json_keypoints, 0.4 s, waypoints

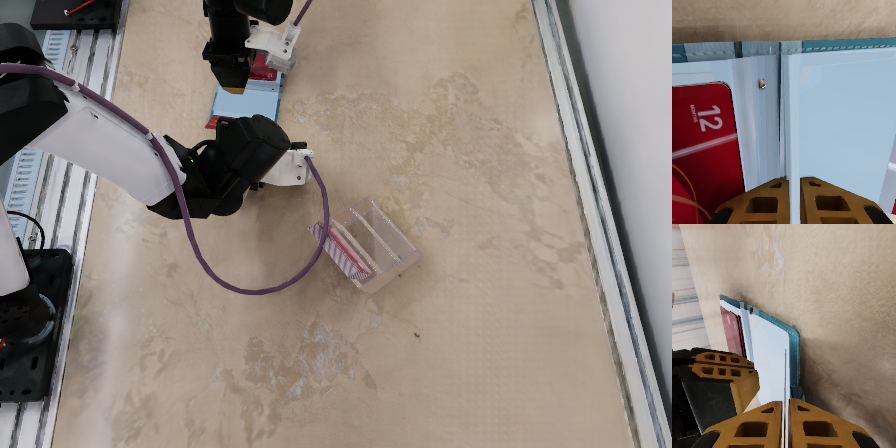R 277 -28 33, 11 84 -53, -12 -52 -85, 0. L 247 74 16, -2 -26 -96, -11 -96 26, 0. Camera 382 -537 753, 2 44 -90, 100 -3 1
{"right": {"points": [262.8, -129.3, 96.7, 277.8, -23.2, 41.8, 275.3, -33.7, 24.6]}, "left": {"points": [249.1, 105.6, 131.2, 245.8, 64.3, 18.2, 248.0, 83.4, 12.9]}}

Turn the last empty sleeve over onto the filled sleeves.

{"right": {"points": [270.0, -129.0, 96.9, 286.6, -22.6, 43.1, 284.3, -32.7, 26.0]}, "left": {"points": [248.0, 107.7, 127.7, 242.7, 68.1, 14.1, 244.7, 87.3, 9.0]}}
